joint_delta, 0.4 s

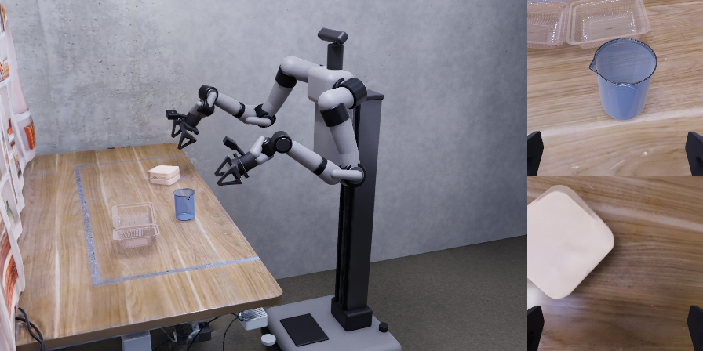R joints -15 26 1 -118 35 90 19, 581 -286 151, 56 -19 -81, 8 -96 28, 89. L joints 18 19 0 -148 16 63 3, 529 170 143, 87 -15 -47, -17 -99 0, 89. Torso joints 699. Base. Camera 979 1870 791, -32 -88 -34, -94 34 0

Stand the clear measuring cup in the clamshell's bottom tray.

R500500500500500500500499 B520495500
